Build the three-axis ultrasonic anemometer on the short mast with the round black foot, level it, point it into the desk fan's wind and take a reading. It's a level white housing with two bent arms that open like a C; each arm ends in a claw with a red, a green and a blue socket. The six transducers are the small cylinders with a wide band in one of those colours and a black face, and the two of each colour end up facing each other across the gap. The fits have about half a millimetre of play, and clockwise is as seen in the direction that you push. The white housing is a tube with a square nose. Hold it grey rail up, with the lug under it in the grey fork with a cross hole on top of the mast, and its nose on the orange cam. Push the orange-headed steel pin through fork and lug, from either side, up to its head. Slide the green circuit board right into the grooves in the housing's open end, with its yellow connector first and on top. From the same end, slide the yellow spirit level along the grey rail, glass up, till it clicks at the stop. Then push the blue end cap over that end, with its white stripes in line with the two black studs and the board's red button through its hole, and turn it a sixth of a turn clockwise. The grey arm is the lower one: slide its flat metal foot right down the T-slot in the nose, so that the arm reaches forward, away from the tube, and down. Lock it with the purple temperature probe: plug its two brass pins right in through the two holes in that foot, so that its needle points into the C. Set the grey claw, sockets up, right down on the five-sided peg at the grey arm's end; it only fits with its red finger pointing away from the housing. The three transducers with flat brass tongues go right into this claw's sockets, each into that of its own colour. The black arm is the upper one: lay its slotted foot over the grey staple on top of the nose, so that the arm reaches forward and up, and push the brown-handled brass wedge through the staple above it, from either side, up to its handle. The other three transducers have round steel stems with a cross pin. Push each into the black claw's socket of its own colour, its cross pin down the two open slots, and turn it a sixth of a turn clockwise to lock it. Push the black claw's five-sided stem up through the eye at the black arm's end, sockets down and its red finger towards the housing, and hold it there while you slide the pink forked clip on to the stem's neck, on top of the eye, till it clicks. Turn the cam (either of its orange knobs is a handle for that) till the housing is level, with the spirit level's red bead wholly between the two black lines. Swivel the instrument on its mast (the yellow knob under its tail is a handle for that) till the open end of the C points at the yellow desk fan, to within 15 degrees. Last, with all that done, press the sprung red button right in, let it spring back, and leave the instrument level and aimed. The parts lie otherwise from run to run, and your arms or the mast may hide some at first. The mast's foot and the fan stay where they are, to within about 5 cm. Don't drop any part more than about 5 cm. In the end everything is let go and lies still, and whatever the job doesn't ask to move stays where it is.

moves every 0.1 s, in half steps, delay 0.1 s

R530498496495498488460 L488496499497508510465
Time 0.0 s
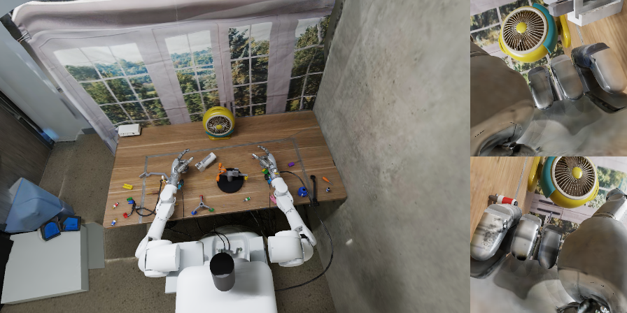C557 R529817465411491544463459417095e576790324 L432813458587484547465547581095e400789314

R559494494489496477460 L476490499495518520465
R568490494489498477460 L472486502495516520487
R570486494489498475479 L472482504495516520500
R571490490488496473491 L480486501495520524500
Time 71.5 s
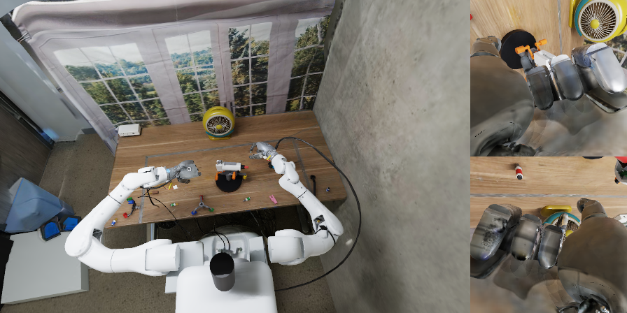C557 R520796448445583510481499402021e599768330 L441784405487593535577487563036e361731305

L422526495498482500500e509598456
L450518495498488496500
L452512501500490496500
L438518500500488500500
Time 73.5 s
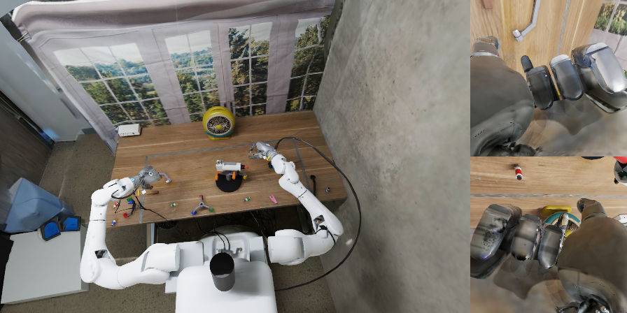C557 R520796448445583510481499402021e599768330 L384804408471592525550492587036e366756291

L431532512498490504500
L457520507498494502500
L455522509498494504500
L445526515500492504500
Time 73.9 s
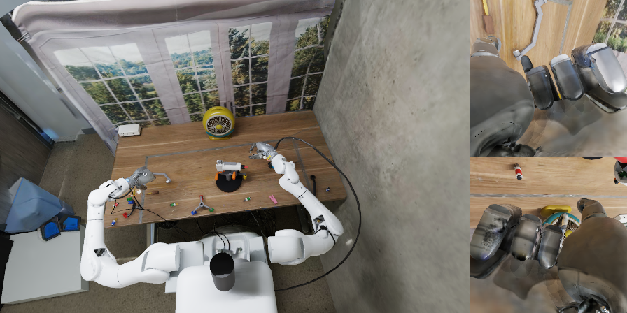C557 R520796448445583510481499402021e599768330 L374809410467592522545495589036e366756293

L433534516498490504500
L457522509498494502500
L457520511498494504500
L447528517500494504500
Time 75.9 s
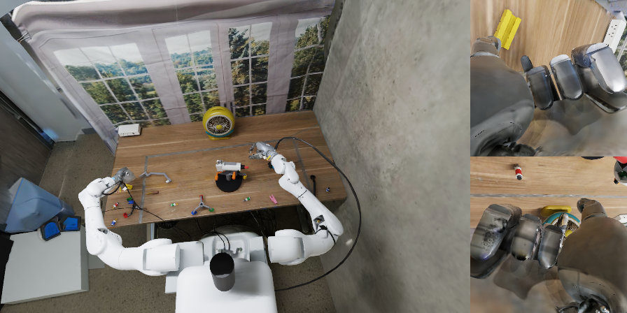C557 R520796448445583510481499402021e599768330 L334832421454588512532504595036e367753314

L496514502
L496512502
L498508500
hold
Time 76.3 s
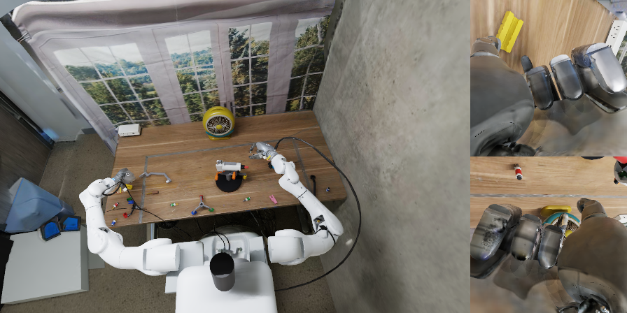C557 R520796448445583510481499402022e599768330 L334835421454588512532504595036e368754315

hold
hold
L496518502500498500500
L492532504500496500500
L494536504
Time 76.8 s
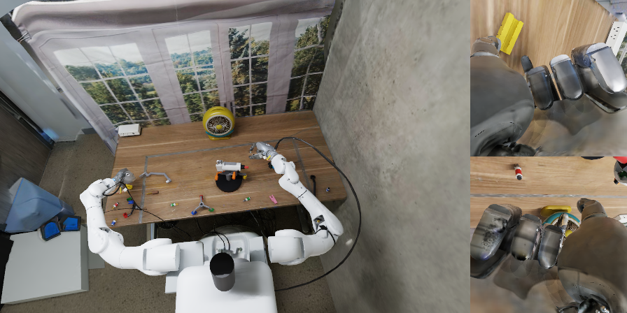C557 R520796448445583510481499402022e599768330 L333837421454588512531504595036e368754315

L498524504
L496518504
L494516504
L494516502
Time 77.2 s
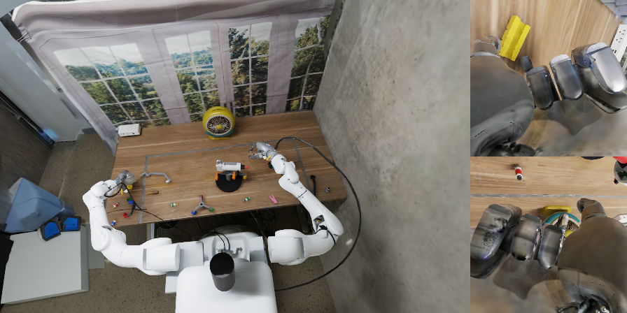C557 R520796448445583510481499402022e599768330 L332842422454588511530504595036e369756318

L496514504
L498510502
L498510502500498500495
L496512502500498500495
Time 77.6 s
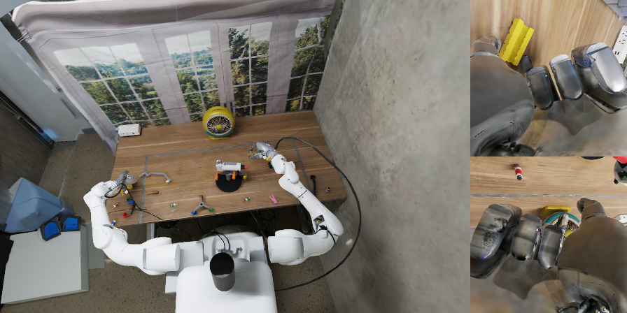C557 R520796448445583510481499402022e599768330 L331844422454588511530504595036e370756319

L496508500
L500502500500500500469
L500498502500500500468
L500498502500500500480
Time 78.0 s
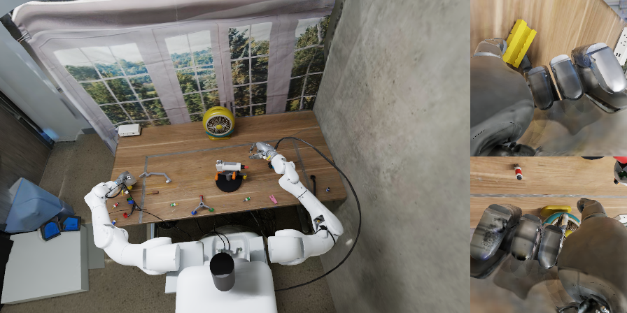C557 R520796448445583510481499402022e599768330 L331846422454588511529504596022e371757320

L498498502500500500480
L498500500500500500480
hold
hold
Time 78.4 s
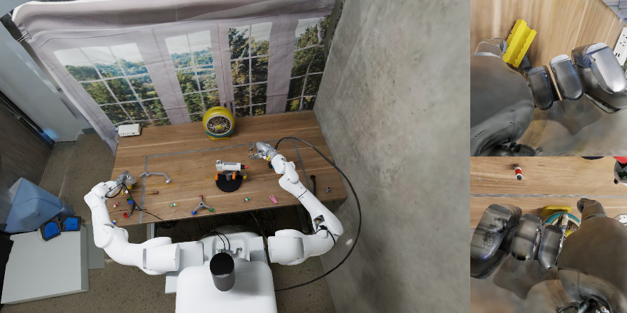C557 R520796448445583510481499402022e599768330 L330845422453588511529504596022e371757320

hold
hold
R489486489502494508513 L520478497505500490490
R477472477505488516513 L540456494509502483490
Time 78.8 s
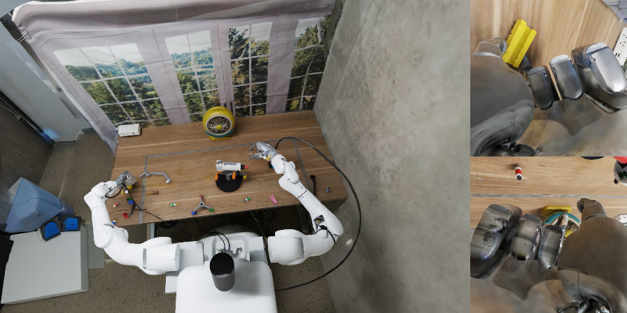C557 R519795447444582509482499402024e599768329 L332845423455589511529503596022e370757320

R480464473507486520508 L541442488511502481490
R493476484505492512500 L521464487507500488490
R495480484505494512500 L523468487505500486490
R485474479505492518500 L541460488505500480490
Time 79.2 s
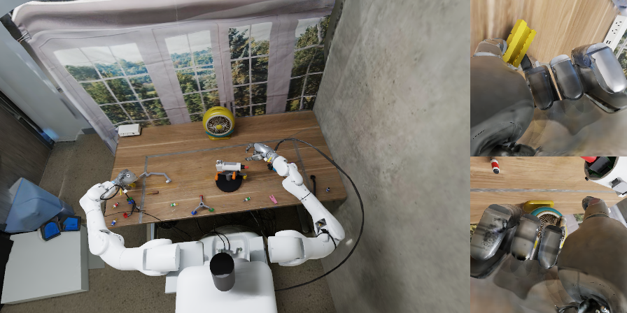C557 R514790442435576507491501400034e600769325 L339836422466593517530493595022e368756313

R482472473507490522500 L547446491509500479490
R493484486503496514500 L525466491505500488490
R493486486503496516500 L527472488503500486490
R487478481505494522500 L543462489505500480490
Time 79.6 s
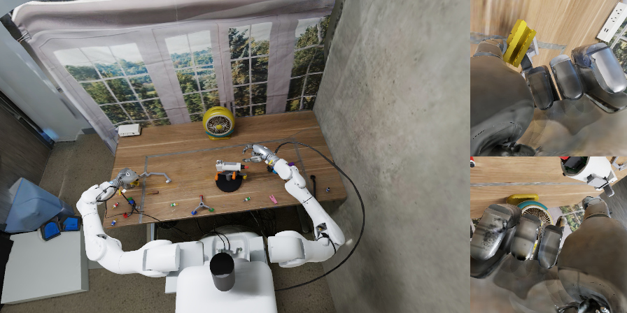C557 R510786438426567505497503400034e599772321 L347828420479595522528485595022e367756308

R483478475505494524500 L551450491505500476490
R493490486503498514500 L529472492503500486490
R491490485503498516500 L530474494503500486490
R487484481505498522500 L547464493501498478490
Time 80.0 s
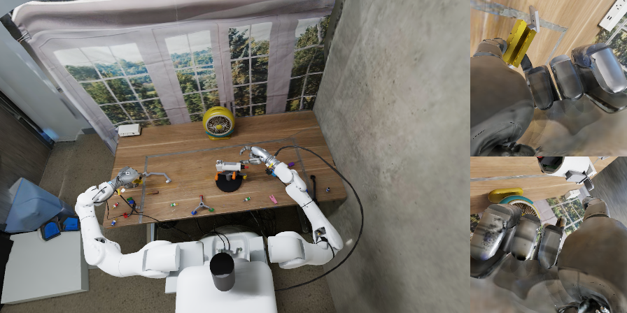C557 R506782433418557503501506400034e597776317 L356820419492597525526478594022e367756305

R483484475504498526500 L557456491502500474490
R483488475502498528500 L555458491501500476490e495496480
R483488477502500528500 L557460491501500476490e495494478
R483490477502500526500 L553468487499502478490
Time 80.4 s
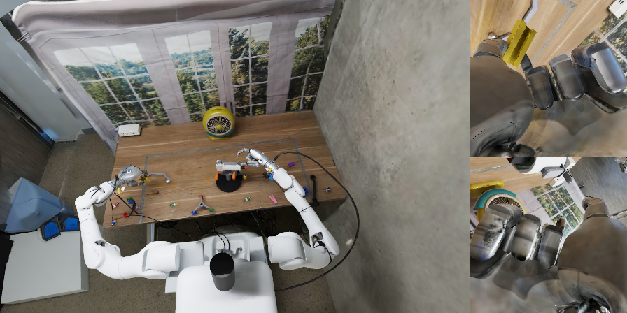C557 R502778429409541502502510400034e594780312 L367811419510596527521472594022e367757302

R480494473500500528500 L555472485497502476490
R478498473500500528500 L559466490496502474490
R478502473500502528500 L559466492495502476490
R478502473498502528500 L561470492495502478490
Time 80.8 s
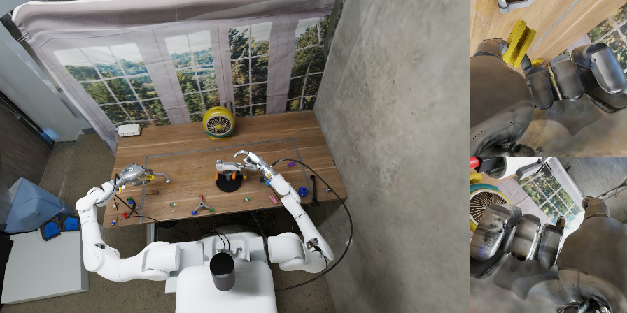C557 R498775424403523503500513401034e588786307 L379803417527593526516469594022e367757299

R476504472498502528500 L565472492495502476490
R478504475498504528500 L563472492495502476490
R478506475498504528500 L563474492493502476490
R476506472498504528500 L565476490493504476490
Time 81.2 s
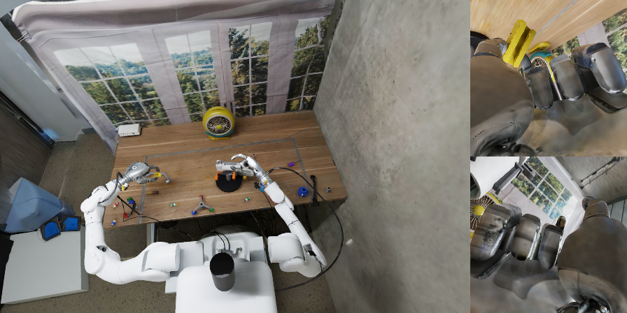C557 R494774419400504505495513401034e581791302 L391795416544587523511469594022e367759297

R478508475498506526500 L565478490493504478490
R478508475496506526500 L567478492491504475490
R476510474496506528500 L569476490491506475490
R476510474496506528500 L567478490491506477490
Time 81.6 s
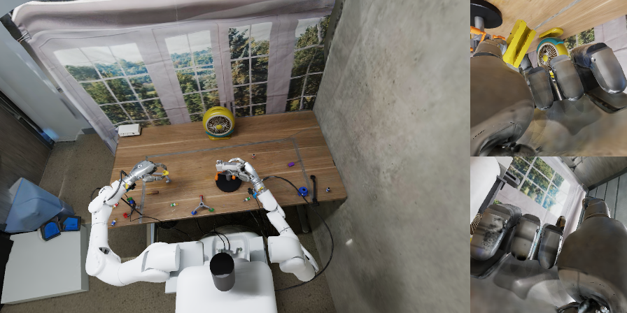C557 R490774414401486509489511401034e572795297 L403789415559578519508471595022e368760295

R476512474494508526500 L569478492491506477490
R478512475494508526500 L571478492491506475490
R478512475496508526500 L571480492491508475490
R485510485497504516500 L571478492491508477490
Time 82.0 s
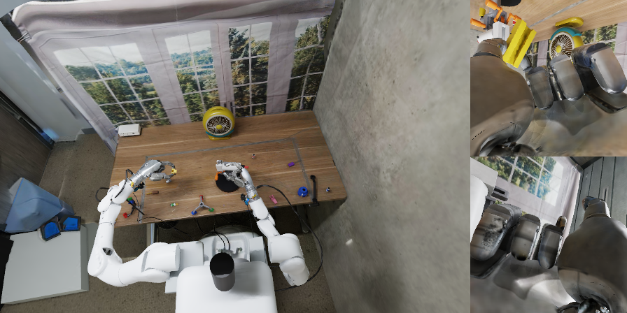C557 R486775409406469515482507402034e563798293 L416784414572568512507475597022e369762295

R492508494498500506500 L572476494489508477490
L570476494491508477490
L570478494491508477490
L572478494489508475490
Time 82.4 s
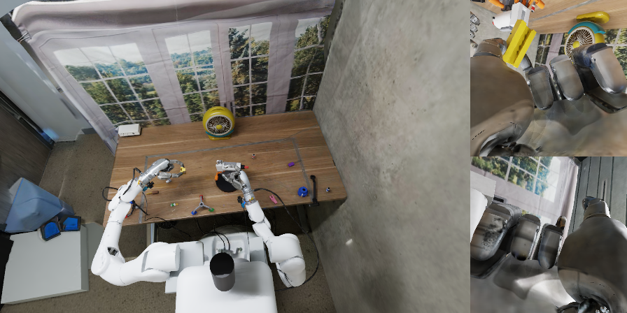C557 R484776408408464516481506402034e559799292 L430779413583556505508480598022e371765296

L572478494491510477490
L575478493491510477490
L574476495491510475490
L572478494491510477490
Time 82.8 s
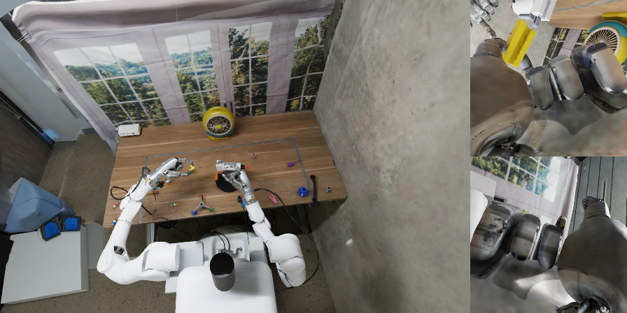C557 R484776408408464516481505402034e559799292 L443774412591541497510485598022e374770298

L574478495491512477490
L574476495491512477490
L570480494491510479490
L546488495495508486490
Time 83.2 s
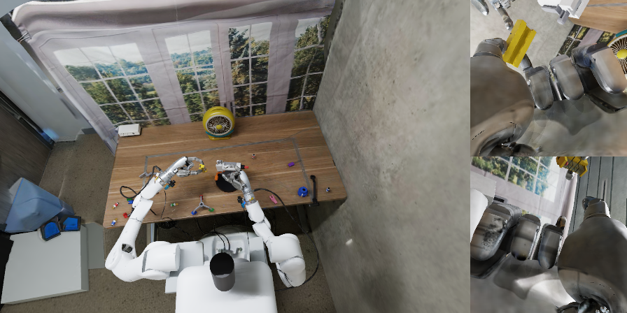C557 R484776408408464516481505402034e559799292 L457770412596526488515490598022e378775301

L538488496497506488490
L534488500495506490490
L534490498495506490490
L530492498496504492490
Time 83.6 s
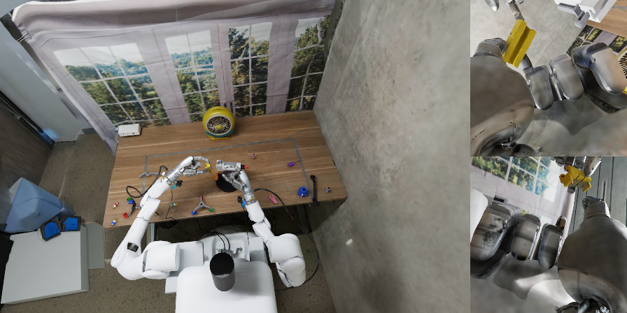C557 R484776408408464516481505402034e559799292 L464768411597517484518492598022e382779303

L524492497498504492490
L520492497498504494490
L516494499498504496490
L516496499498502496490
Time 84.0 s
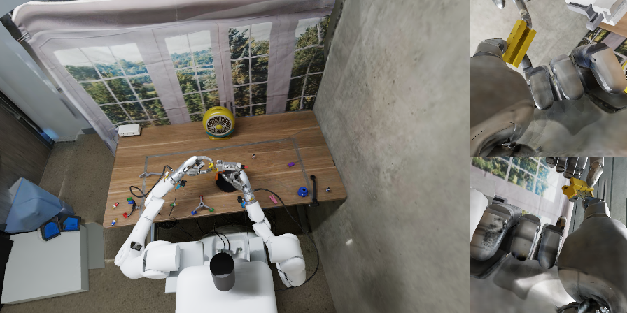C557 R484776408408464516481505402034e559799292 L469767411597512481520493598022e384781305

L516494499498502494490
L516496497498502494490
L510498499
hold
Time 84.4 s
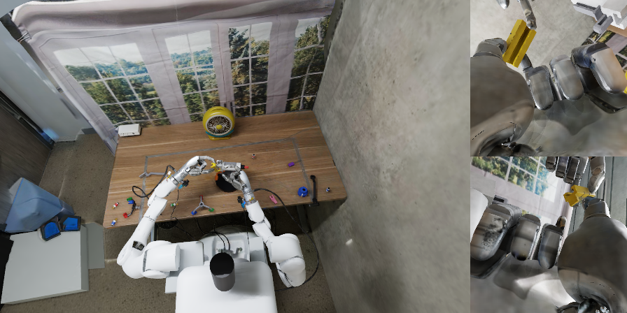C557 R484776408408464516481505402034e559799292 L471766411597509480521493597022e386782306

hold
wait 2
R484494505
R471490510
R467486512
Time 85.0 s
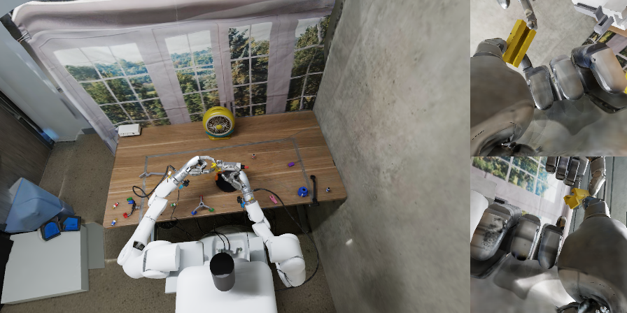C557 R482776408408465516481505402034e559799292 L472766411597509480521493597022e386782306

R477488511
R482490507
R484492507
R484490507
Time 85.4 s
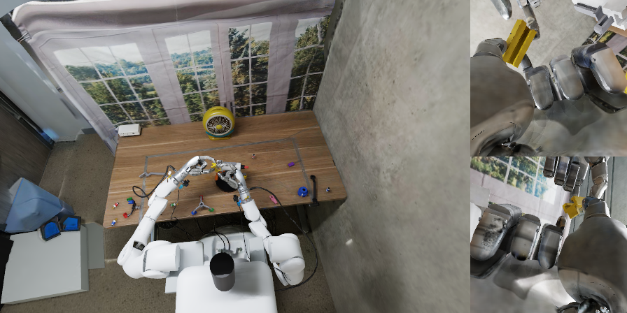C557 R478775410408465516481505402034e556800293 L472766411597509480521493597022e386782306

R486490505
R490492503
R490490503
R488490505
